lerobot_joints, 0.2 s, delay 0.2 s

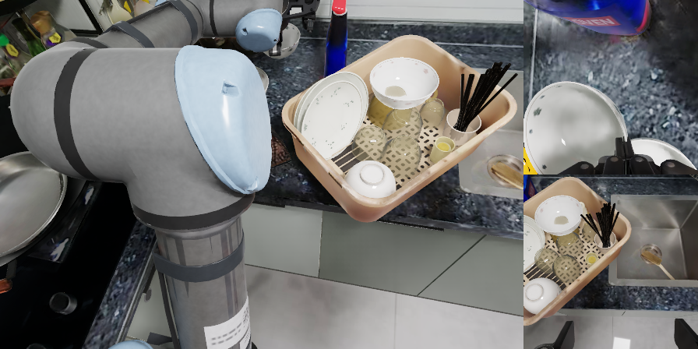R joints -71 -52 -112 -77 82 15, 369 -307 428, 50 2 -87, 3 -100 0, 88. L joints -85 -121 -82 -49 93 84, 764 186 162, 31 7 -95, -93 -17 -32, 3. Camera 52 -4 761, 49 21 -85, 21 -97 -12
{"right_j1.pos": -71.0, "right_j2.pos": -52.2, "right_j3.pos": -112.0, "right_j4.pos": -77.2, "right_j5.pos": 81.7, "right_j6.pos": 14.6, "right_grip.pos": 100, "left_j1.pos": -85.4, "left_j2.pos": -120.6, "left_j3.pos": -82.3, "left_j4.pos": -48.8, "left_j5.pos": 92.6, "left_j6.pos": 84.0, "left_grip.pos": 4}

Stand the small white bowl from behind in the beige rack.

{"right_j1.pos": -71.0, "right_j2.pos": -52.2, "right_j3.pos": -112.0, "right_j4.pos": -77.2, "right_j5.pos": 81.7, "right_j6.pos": 14.6, "right_grip.pos": 100, "left_j1.pos": -89.2, "left_j2.pos": -101.5, "left_j3.pos": -93.8, "left_j4.pos": -56.2, "left_j5.pos": 91.2, "left_j6.pos": 85.9, "left_grip.pos": 0}
